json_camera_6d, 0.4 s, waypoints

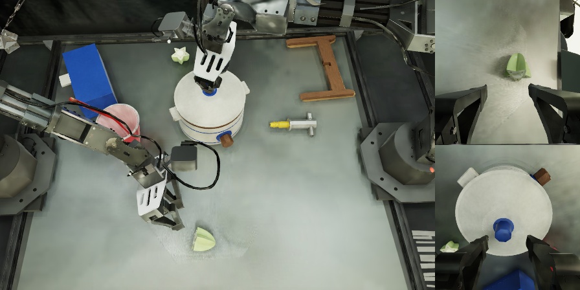R -14 -142 749, -17 39 91, -29 86 -42, 47. L -80 146 719, 53 67 52, 7 57 -82, 50. Camera 778, 0 -44 -90
{"right": {"position": [-0.014, -0.142, 0.749], "rotation": [0.942, 0.335, 0.033, -0.291, 0.859, -0.422], "gripper": 0.047}, "left": {"position": [-0.080, 0.146, 0.719], "rotation": [0.847, -0.469, -0.251, 0.073, 0.570, -0.818], "gripper": 0.050}}

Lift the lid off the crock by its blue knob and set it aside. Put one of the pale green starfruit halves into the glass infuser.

{"right": {"position": [-0.018, -0.153, 0.750], "rotation": [0.939, 0.342, 0.029, -0.299, 0.856, -0.421], "gripper": 0.046}, "left": {"position": [-0.061, 0.155, 0.715], "rotation": [0.866, -0.446, -0.228, 0.044, 0.520, -0.853], "gripper": 0.049}}
